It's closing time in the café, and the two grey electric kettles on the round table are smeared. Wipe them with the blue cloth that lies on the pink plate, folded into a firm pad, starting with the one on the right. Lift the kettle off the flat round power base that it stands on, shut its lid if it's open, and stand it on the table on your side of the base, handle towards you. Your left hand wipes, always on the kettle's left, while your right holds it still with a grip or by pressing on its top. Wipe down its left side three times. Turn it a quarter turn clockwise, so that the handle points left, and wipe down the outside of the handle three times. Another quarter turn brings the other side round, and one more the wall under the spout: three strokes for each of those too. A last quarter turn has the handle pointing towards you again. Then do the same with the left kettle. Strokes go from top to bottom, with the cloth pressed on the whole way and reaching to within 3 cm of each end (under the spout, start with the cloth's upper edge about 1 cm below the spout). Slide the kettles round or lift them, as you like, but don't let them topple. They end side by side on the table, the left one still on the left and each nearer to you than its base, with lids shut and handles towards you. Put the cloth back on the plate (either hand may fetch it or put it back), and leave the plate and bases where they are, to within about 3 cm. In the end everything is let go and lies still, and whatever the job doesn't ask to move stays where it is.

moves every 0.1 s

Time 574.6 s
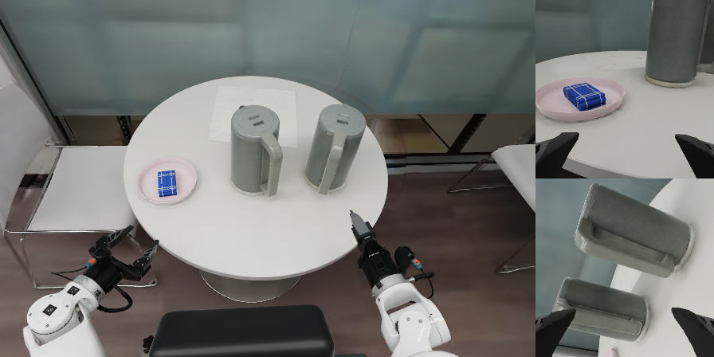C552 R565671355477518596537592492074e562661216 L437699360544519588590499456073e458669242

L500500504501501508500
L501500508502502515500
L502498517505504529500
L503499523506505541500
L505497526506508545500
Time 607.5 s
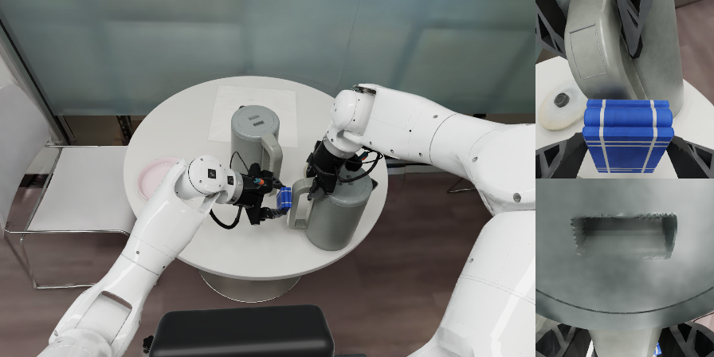C552 R538667375476597499504500400035e586572311 L529675374575561524504533406051e443654289

L510469502501501503490e508491513
L510489501
L508500500
L506515498501501497490
L504527497500501496490
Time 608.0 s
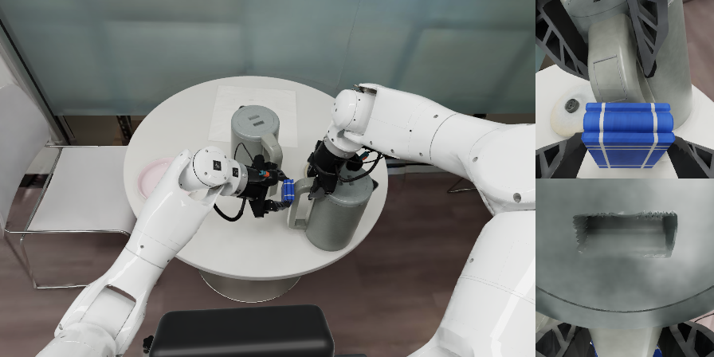C552 R539667376476597500503500400035e586572311 L530674376575561526504536407051e445653291

L503537494498501496490
L502538495498500496490
L503539496499500496490
L503539497499500496490
L505537497498500496490
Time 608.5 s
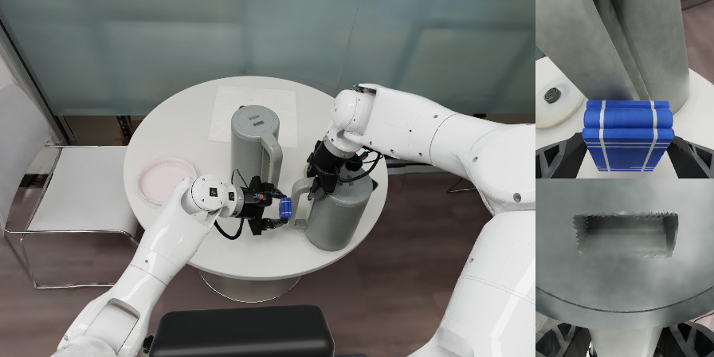C552 R538667376476597499504500400035e586572311 L530692376579556526506535407051e446657286

L505535497498500496490
L504526497499501496490
L503519496499501497490
L487494497499500500490
L472473496499500503490
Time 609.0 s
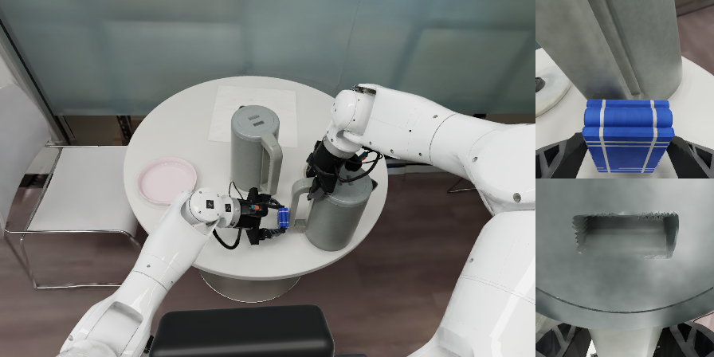C552 R538667375475597499504500400035e586572311 L528698374581554524506533406051e446658284

L477476501
L492493501
L501502499
L502502499
L500500500
L500500500
hold
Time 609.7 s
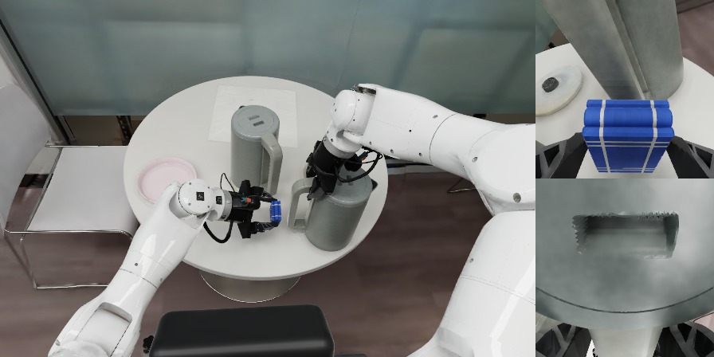C552 R538667375475597499504500400035e586572311 L524693375580555525505534406051e443657284

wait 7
R500498503500503500490 L499498500
R500496505500506500490 L499495500
R499496512500513500490 L498490500
R499497518500519500490 L497486500
R501498524501525500490 L496484501
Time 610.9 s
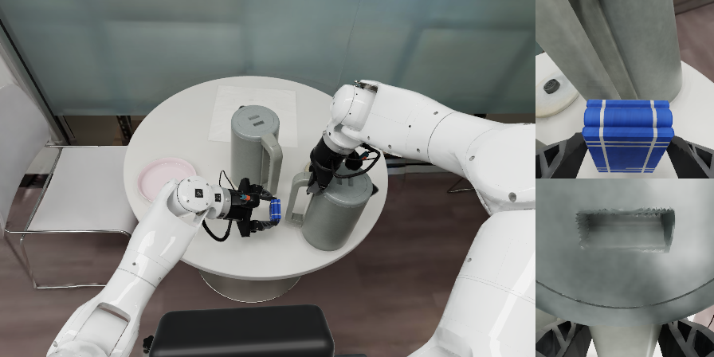C552 R539666381477597505481500402035e585572312 L523690374580555524505534406051e442657284

R504499526500529501490 L495484501
R507499526500530501490 L496482501
R509499525500531501490 L496481501
R513499523500531501490 L499477501501499501490
R515499522500531501490 L500475500501499503490
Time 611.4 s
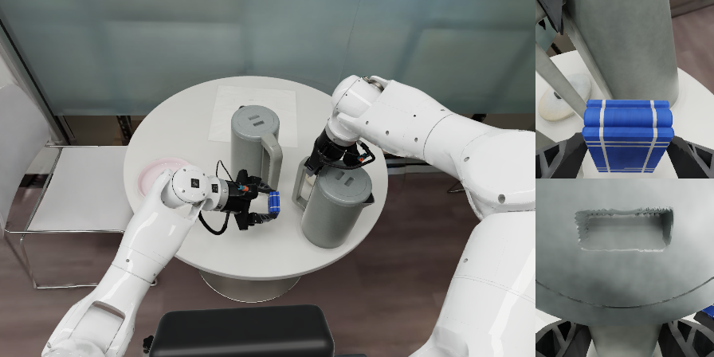C552 R545666393484597516431501427035e585577313 L522681374579556525506533406051e441656285

R518500520501531501490 L507473500501500504490
R519500517501531501490e498500501 L512473500501500505490
R522500513500532502490e495494500 L523476500501500503490
R525498511500531500490 L531480500501500502490
R524498509500528500490 L534488500
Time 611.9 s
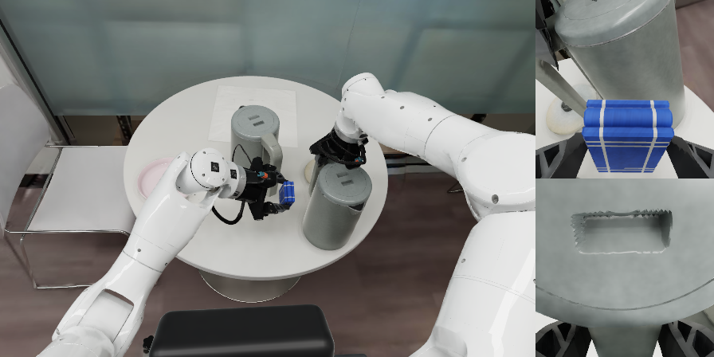C552 R556667400494597522403499476035e585578314 L531671374575561526505534406051e444653290

R522499507501525499490 L533491501
R515500505501517499490 L524495501
R510501503501510499490 L516496500
R506501502500505500490e495495501 L507499501
R504501501e496495500 L502500500
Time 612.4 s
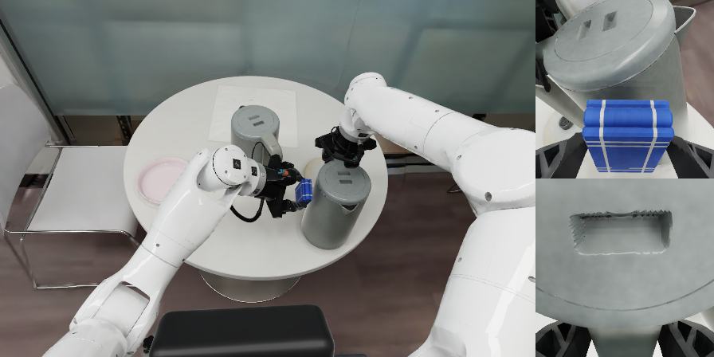C552 R560667402499597524400499498035e584576314 L540669374575561526505534406051e450652293

R504501500
R503501500
R503501500
R503501500
R503501500
R503500500
R503500499
R502501499
hold
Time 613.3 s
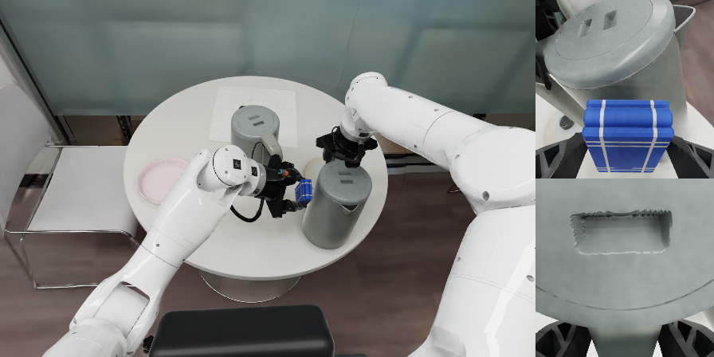C552 R561667402499597524400499498035e583576314 L540669375575561526505534406051e450652293

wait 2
L504500504
L510499508
L513499506
L511498502
L507503500
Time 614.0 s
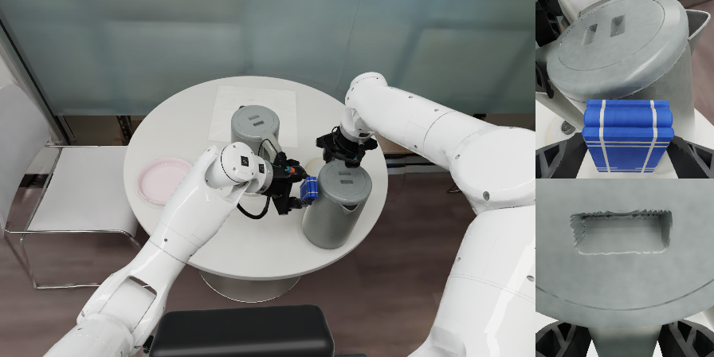C552 R561667402499597524400499498035e584576314 L543669377575561526505534406051e453651295

L505508500
L505519500500500499490
L505529499
L503537498499501498490
L504538497
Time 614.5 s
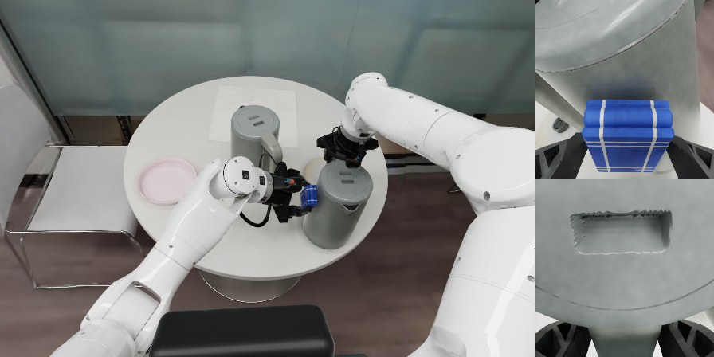C552 R562667402500597524400500499035e584576314 L545680378576559527505536407051e454653292

R498500500 L504525497
R498500500 L506524497499500499490
R497500500 L507529499500500498490
R496500499 L506525496
R496500499 L505523495498501498490
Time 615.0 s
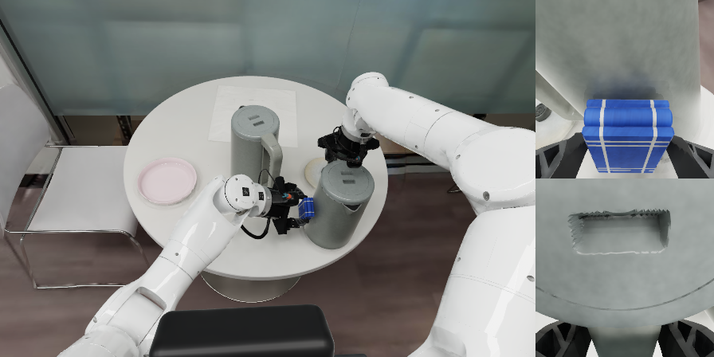C552 R563667402501597524400501499035e584576314 L545693378577558527506535407051e456654290

R495500499 L504525497
R495500499 L504526496
R495500499 L504519495
R495500499 L496500496
R495500499 L489485496
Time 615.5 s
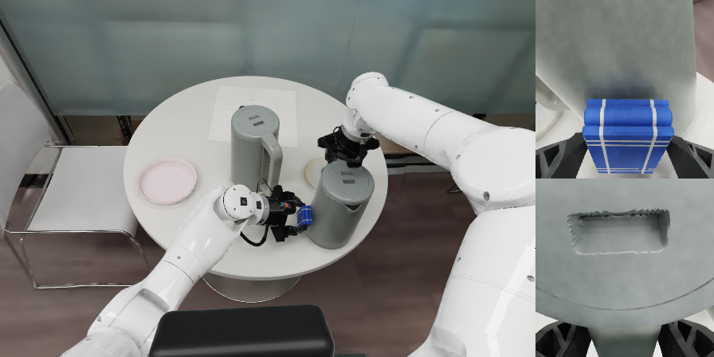C552 R562667402500597524400501499035e584576314 L544699377578558526506534406051e456655290

R496500499 L490462499500500500490
R497500500 L495448500500500502490
R498500500 L505437501
L506437503502500502490e506490513
L508452502e509491511
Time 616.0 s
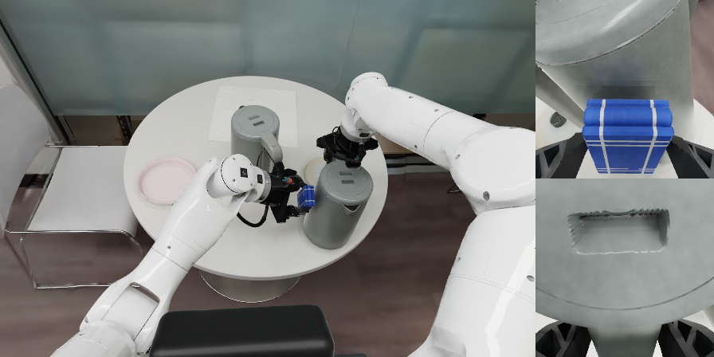C552 R562667402500597524400500499035e584576314 L543675377575561526505534406051e454653292

L513464501
L510489500
L506502500
L504517498
L504527497499501498490
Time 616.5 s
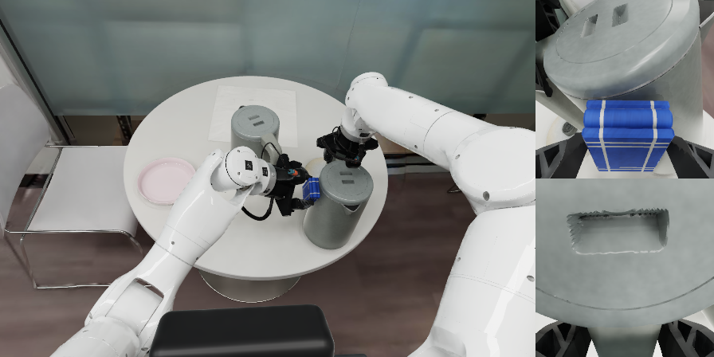C552 R562667402500597524400500499035e584576314 L545673378575560528506536407051e456652294

L503536495498501498490
L503541495499502497490e504509489
L503537493496501498490
L504525496
L504527500500500498490
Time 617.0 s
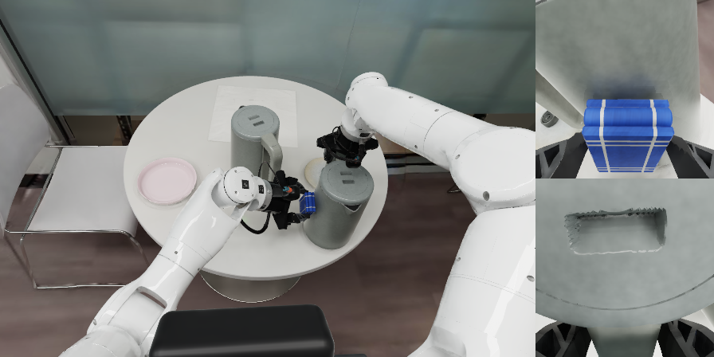C552 R562667402500597524400500499035e584576314 L545688378577558527506535407051e457654290

L504523497
L502523495
L503525498500500498490
L504526496
L505520495
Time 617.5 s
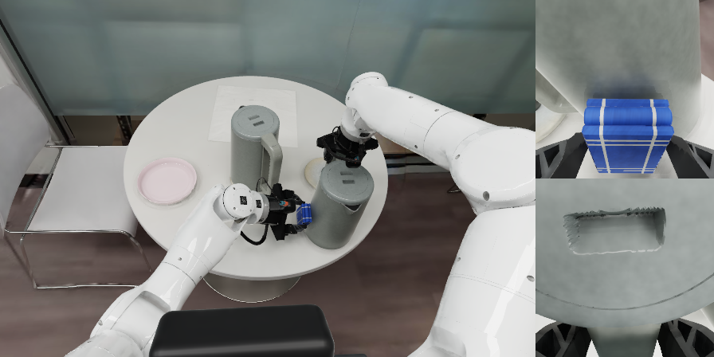C552 R562667402500597524400500499035e584576314 L545700378577557527507535407051e458655289

L497500497
L489485496
L488462499500501501490
L493448500
L504437502501500501490
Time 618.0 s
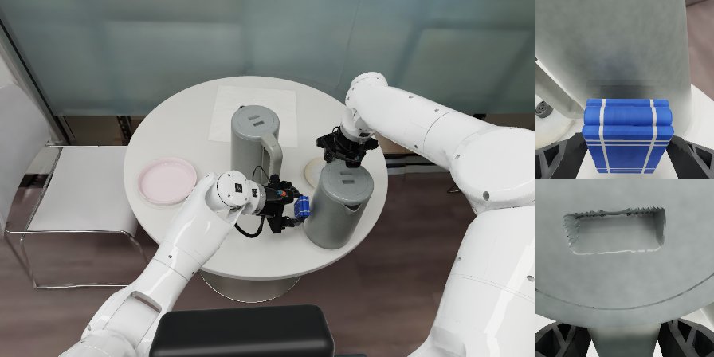C552 R562667402500597524400500499035e584576314 L542686376576559526506533406051e455655289

L506437502501500502490
L508452502
L511466501
L509489499
L507501500
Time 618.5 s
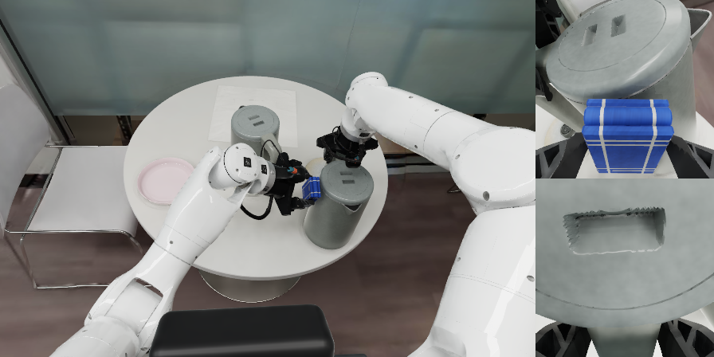C552 R562667402500597524400500499035e584576314 L545669377575560526505534406051e456651294

L505518500
L505529499
L504537497499501499490e509509488
L504538496499501498490e508509488
L503524496498500497490
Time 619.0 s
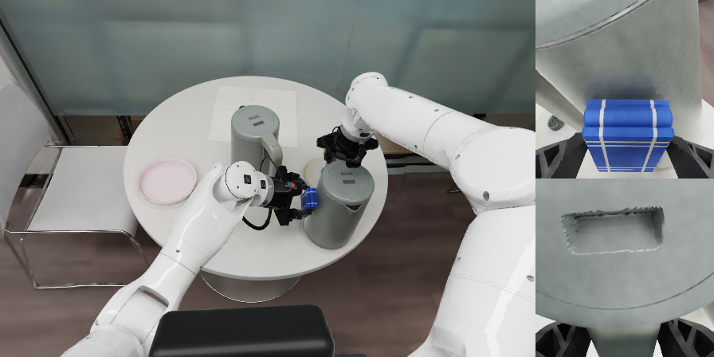C552 R562667402500597524400500499035e584576314 L545683378576559527506535407051e458654290

L502524496
L503530498
L503525496
L502523495499500498490
L503525498
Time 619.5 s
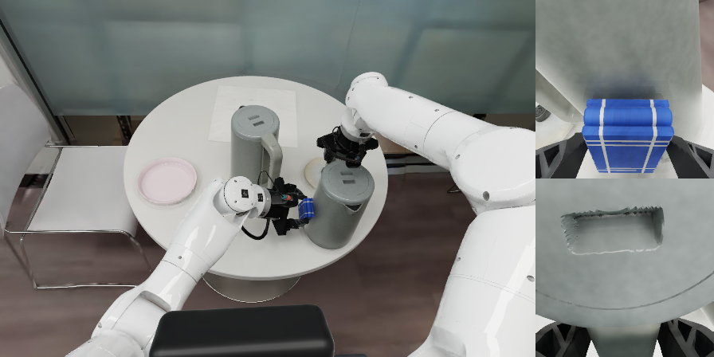C552 R562667402500597524400500499035e584576314 L545695378577557528507536407051e458655288

L502527496
L503519497498501499490
L488494497
L472472496
L476476501
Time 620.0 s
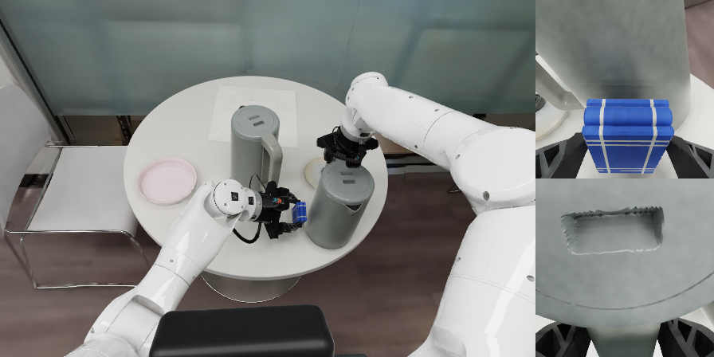C552 R562667402500597524400500499035e584576314 L539695377578557526506534406051e455657287

L491494501
L503501498
L503500499
L500500500
L500500500
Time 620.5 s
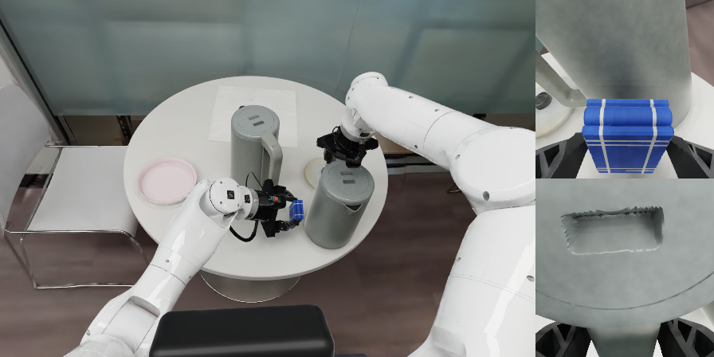C552 R562667402500597524400500499035e584576314 L539694377578557526506534406051e454657287

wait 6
R501498500500502500490 L500497499
R503496500500505500490 L500494499500500501490
R510495500500511499490 L500488498
R516494502500516499490 L498485497501500503490
R522494501499522499490 L498484497501500503490
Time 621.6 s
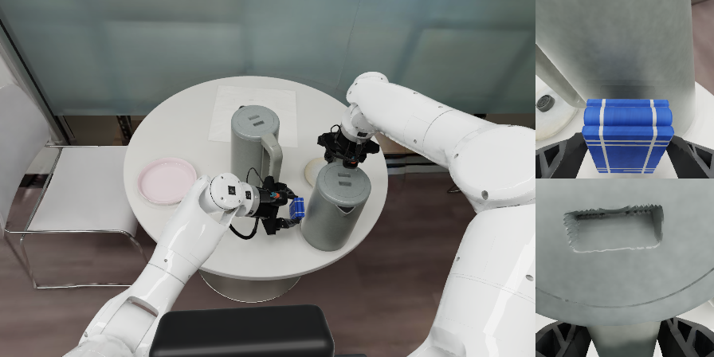C552 R563667400502598521401498517035e583575314 L538689375577559526506534406051e454657287

R527494501499526498490 L499485496
R529494498498527498490 L499490498501500502490
R528494497498527499490 L499494499
R527495494498527500490 L499497499
R526495492497528501490
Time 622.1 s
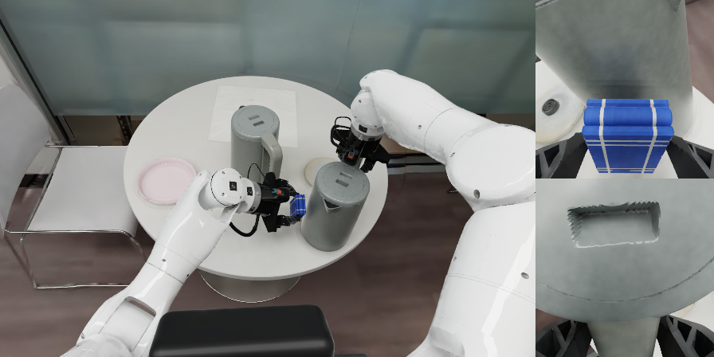C552 R573667396509599512420500561035e583575314 L538685375576560526505534406051e453657287

R525495489497528502490
R524495488497528502490
R521495485497528503490
R519495485498528504490
R516495484498526505490
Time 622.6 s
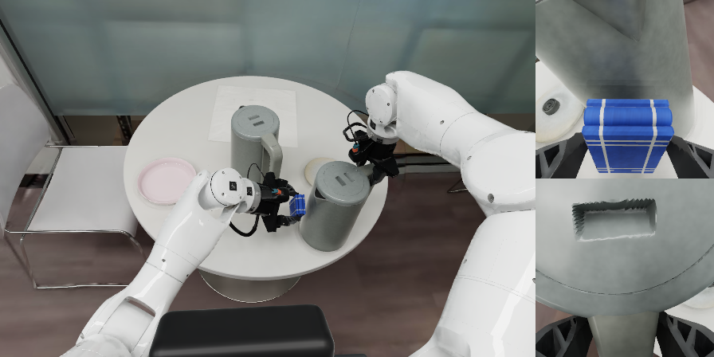C552 R580667388504600502459500591035e588576312 L538685375575560526505535406051e453657287

R514495483498525505490
R512495484499522504490
R509495485499520504490
R507496487500517504490
R507497489500515503490
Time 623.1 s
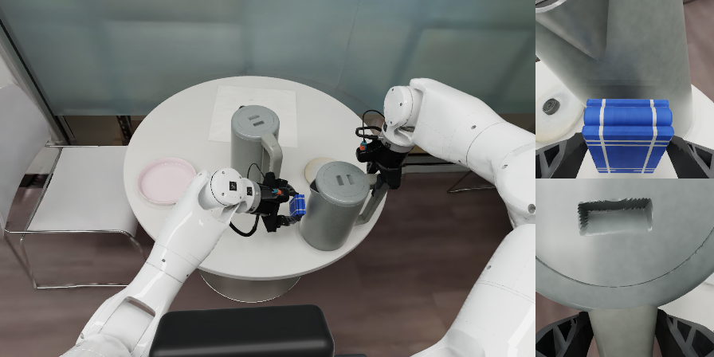C552 R582667380496600499494501600034e595575307 L538685375575560526505535406051e453657287

R506498492500512502490
R506499493500510502490
R505500495500507501490e510503493
R505501496500504501490
R504501498
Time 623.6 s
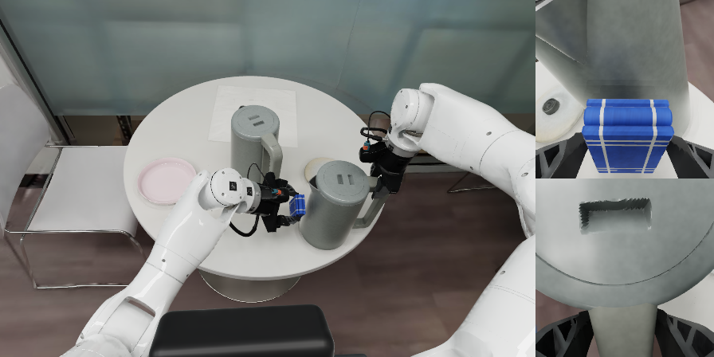C552 R583667378493600501506500600034e599576304 L538685375575560526505535406051e453657287

R505501498
R505501498
R505501498
R505501498
R505501498
R504501498
R504500499
R504500499
R504501499 L504500503
R503500499 L510500506
R502500499 L513498505
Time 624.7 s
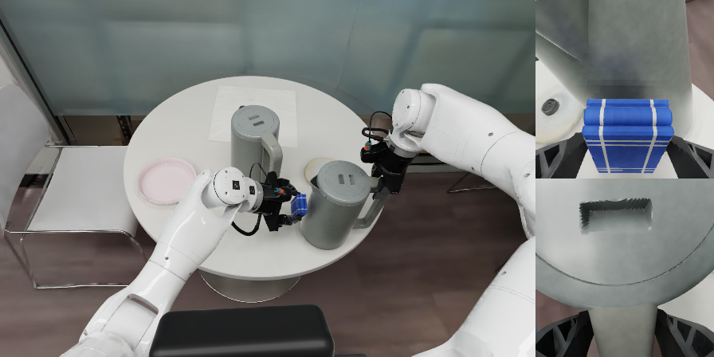C552 R583667378493600501506500600034e599576304 L540686376575560526505534406051e454656288

R502500499 L512497503
L508501502
L506505501
L505515501500500499490
L505524501500500498490
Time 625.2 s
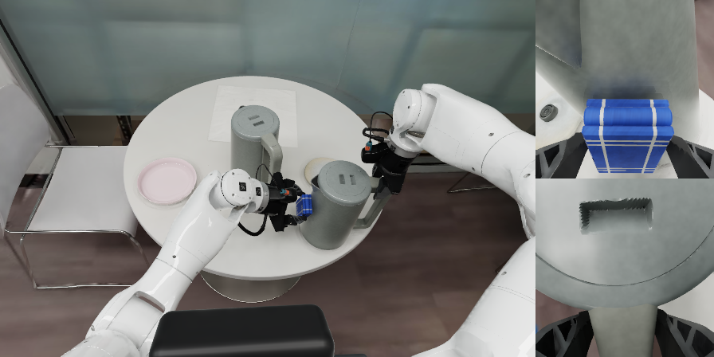C552 R584667377493600500506500600034e599576304 L543689377576560527505536407051e456655289

L503531499499500497490
L504532498499500497490
L503526498
R498500500 L503518498
R498500500 L494499499
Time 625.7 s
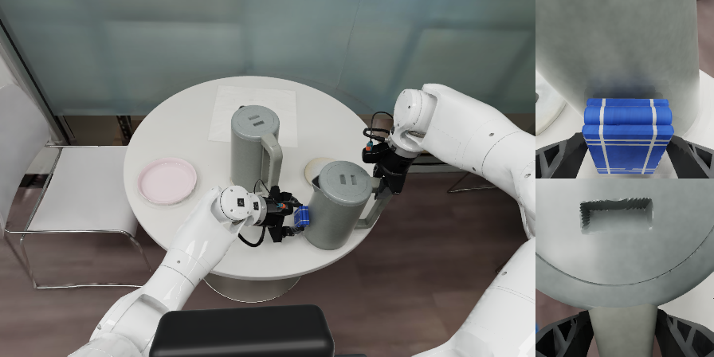C552 R584667377493600500507500600034e599576304 L543701376577558526506534406051e458656287

R498500500 L486486498
R498500500 L491469501500500501490
R498500500 L500460502500500502490
R498500500 L509462503
R498500500 L511474502501500501490
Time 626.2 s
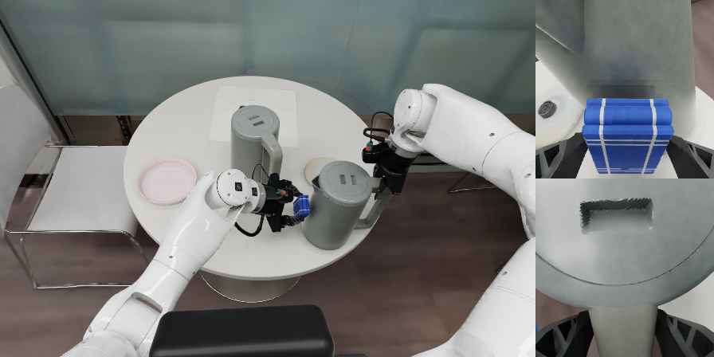C552 R584667377493600500507500600034e599576303 L542687376576560526505534406051e455656288

R498500500 L508492500
R498500500 L507498501
R498500500 L504514501501500499490
R498500501 L505523501501500498490
L505532499
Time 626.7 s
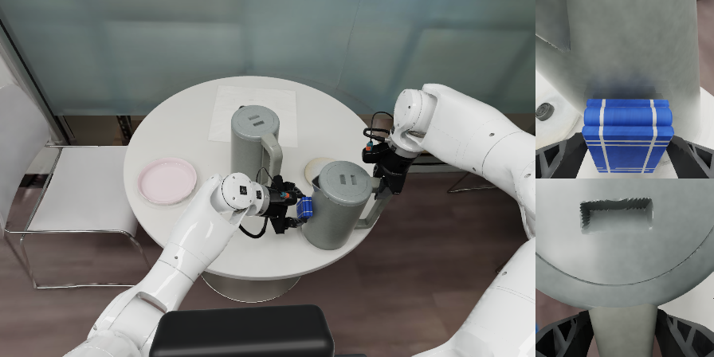C552 R584667377493600500507500600034e599576303 L544692377576559527506535407051e457656288

L506533498499500497490
L504525497499501497490
R498501500 L502519496
R498501500 L496499499
R498501500 L489485499500500500490
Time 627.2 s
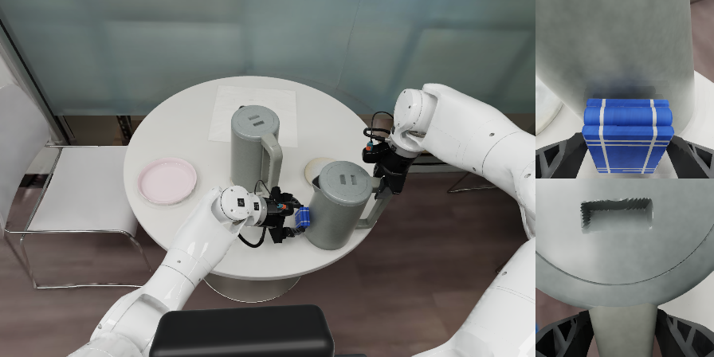C552 R584667377493600500507500600034e599576303 L543700376577558525505534406051e458656288

R498501500 L492468501500499502490
R498501500 L500459502
R498501500 L510462503502501501490e508496505
R498501500 L511475503e510496505
R498501500 L510490501
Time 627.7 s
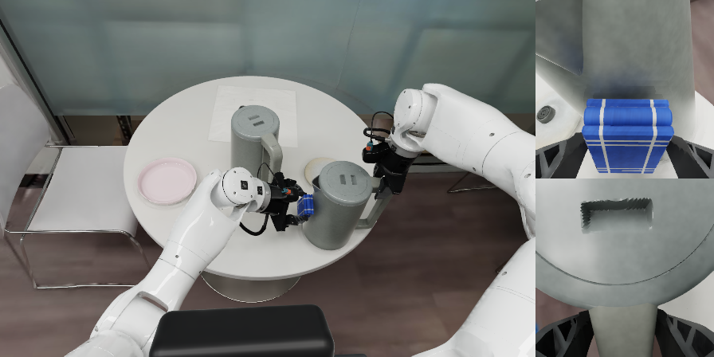C552 R584667377493600500507500600034e599576303 L544686376576560526505534406051e458655289

R498501500 L506499501
R498501500 L504513501
R498501500 L504523500500500498490
R498501500 L503530498
R497501500 L503532496499500497490
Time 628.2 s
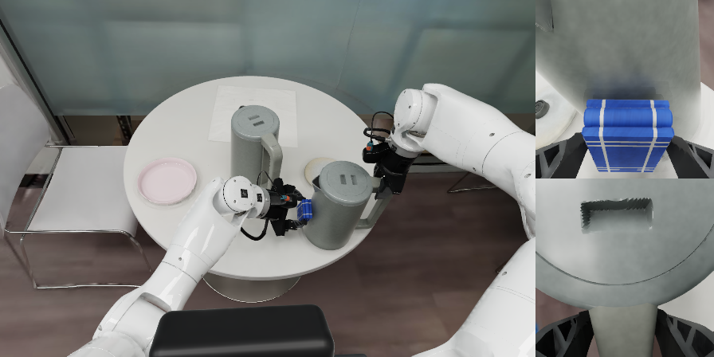C552 R585667377494600500507500600034e599576303 L544695377576559527505536407051e459656288

R497501500 L502525497499500497490
R497501500 L502519497
R497501500 L489493499
R497501500 L475471498499500501490
R497501500 L478475502
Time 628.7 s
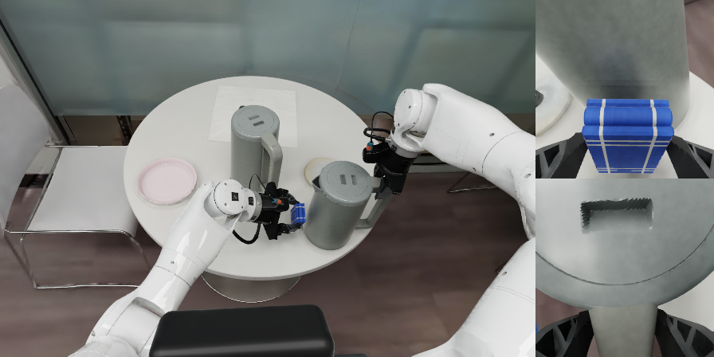C552 R585667377494600500507500600034e599576303 L539695376577559525505534406051e456657286

R497501500 L493491503
R497501500 L503500500
R497501500 L504500500
R497501500 L500500500
R497501500 L500500500
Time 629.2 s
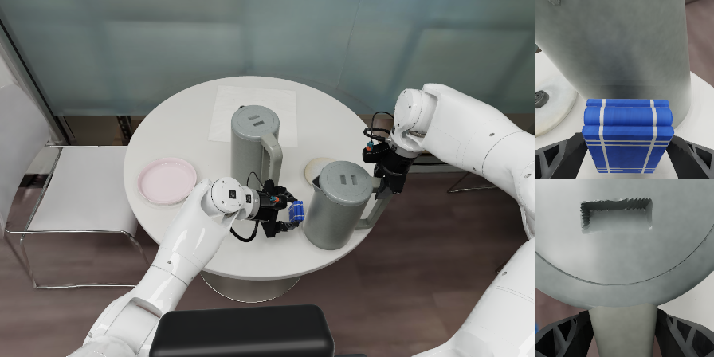C552 R585667377494600500507500600034e600576303 L538694376577559526505534406051e454657286

R497501500
R497501500
R497501500
R497501500
R497501500
R497501500
R497500500
R497501500
R497501500
R497501500
R497499499500501501490 L490496500
R497497498500502501490 L480492499
R497495496500505502490 L458486499
R497494495501508504490 L444482497
R497495494502511505490 L435479498500499502490
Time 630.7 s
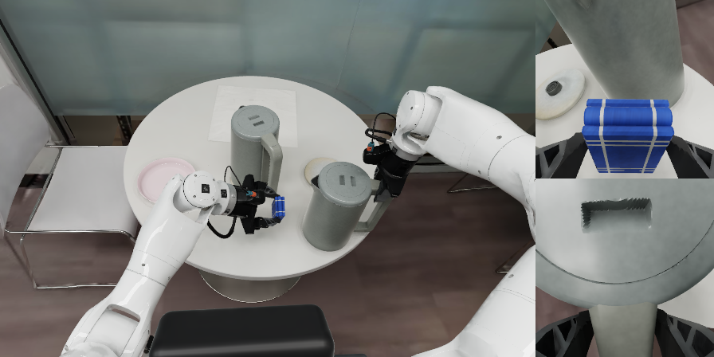C552 R584667375490600500516501599034e602576301 L522687374577558525505534406051e445658283

R497495493502514505490 L435479497
R496495492503517506490 L435478497
R494494490503519506490 L434479497
R493495489504520506490 L434479497500499502490
R491495490504519507490 L435479497e454483494
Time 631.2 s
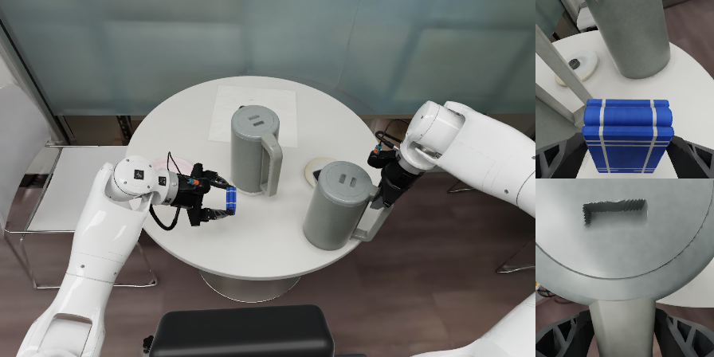C552 R582667369483598509547500588034e611578292 L492676372577559525505533406051e429655280

R490494491504520506490 L439479497e454479494
R489495490504520505490 L440482498501499503490
R487495491505519505490 L458487498
R488495492505520505490 L472491499
R488495493505520504490 L488497499e479485498
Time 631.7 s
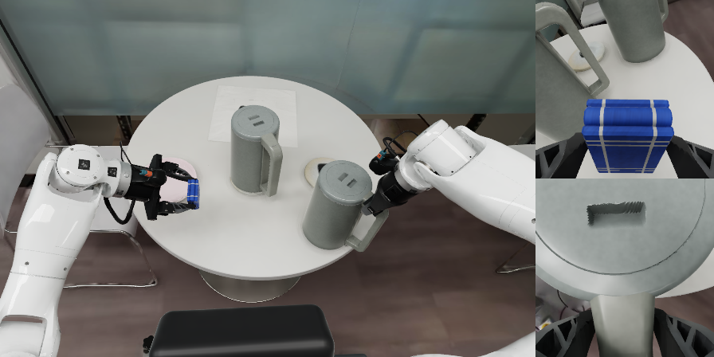C552 R577667363482596521577500564034e619585281 L472668371576560526505535406051e415649277

R488495494505520503490 L494499501e479483499
R487495495504519502490 L495503499
R487494495504519502490 L496502500
R486495497504520501490 L498501500
R486495498503520501490e497488503 Le489489500
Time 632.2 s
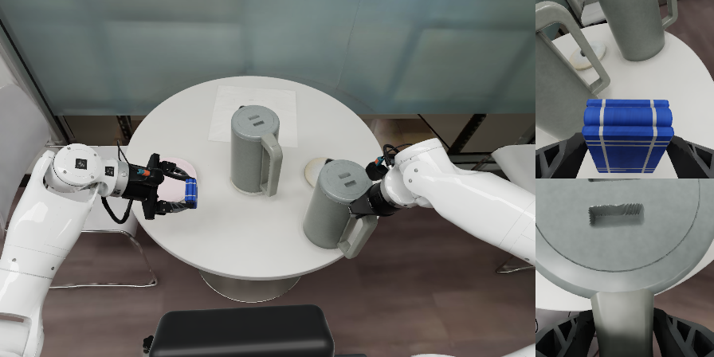C552 R570666359489594532595501532034e621587277 L471668371576560526505534406051e410645277

R486494499503519500490e494484508 Le486486500
R486494499503519499490 L496502500
R485496500503519499490
R486497502502519499490
R488498503502517499490 Le491490501
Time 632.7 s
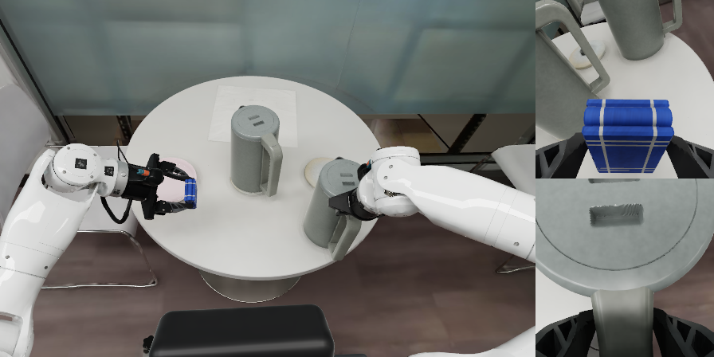C552 R563666358501593536600501495034e617580284 L471668371575560526505534406051e407642277

R488498504501514499490 Le490488501
R492499503501510499490 L498501500
R495501503501506499490
R499500503501503499490
Re500504502
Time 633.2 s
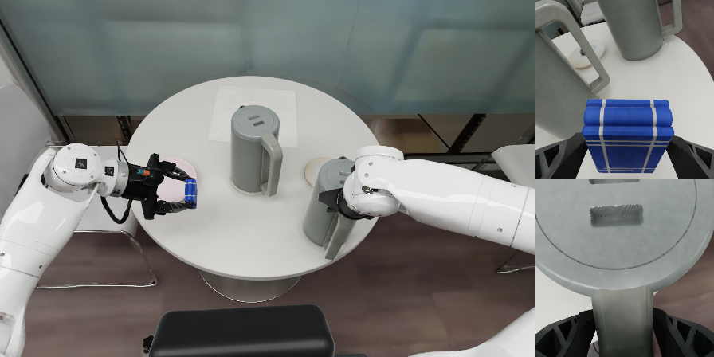C552 R560666359506593537598500482034e613578289 L471668371575561526505534406051e405640277

Re501505501
R501500501
R502500501
R502500501
R502500502
R501500502
hold
R501500501500500500533
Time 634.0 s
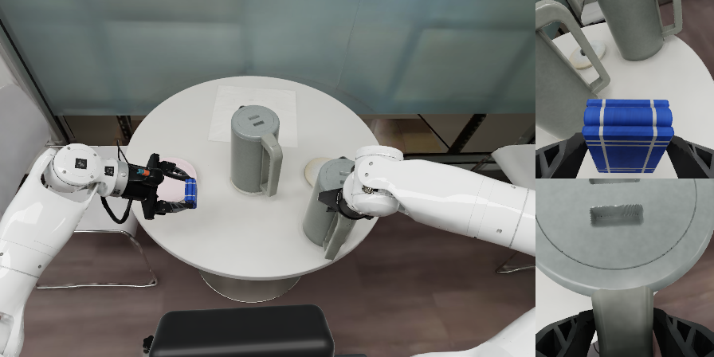C552 R560666359506593537598500482036e613579289 L471668371575561526505534406051e405640277

R501500501500500500533
R502500502500500499528
R502499503500500499509
R501499502
hold
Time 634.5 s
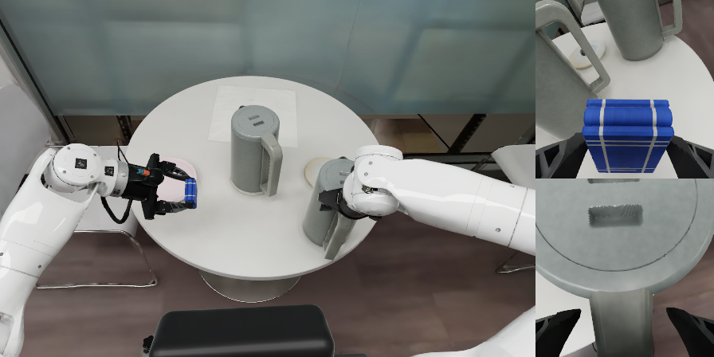C552 R560667359507593536598500482066e613579289 L471668371575561526505534406051e405640277

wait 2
R500491501
R500483500
R499466502
R499455502501499500500
R492458510503480495500e502498495
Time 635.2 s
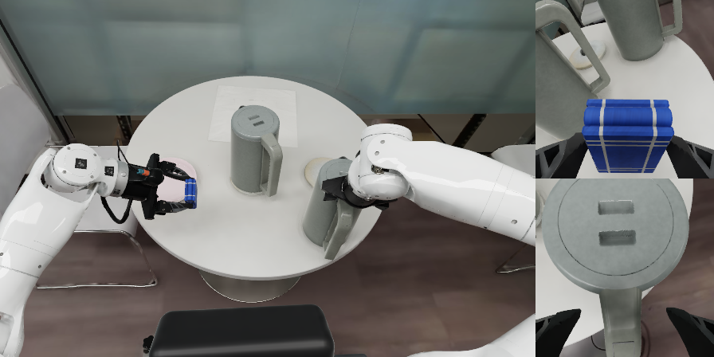C552 R560654359507593536599497489066e613576287 L471668371575561526505534406051e405640277

R486469516503463490500e499501502
R482481518502455487500
R482485518503453485500
R482488517504453484500
R481491516504454484500
